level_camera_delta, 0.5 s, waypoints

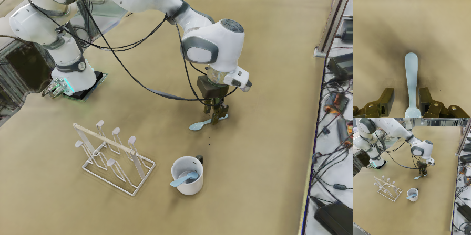R 40 726 627, -19 98 -5, 38 3 -93, 39. Camera 750, -9 75 65, 99 12 0

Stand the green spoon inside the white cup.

R505508491497498501501
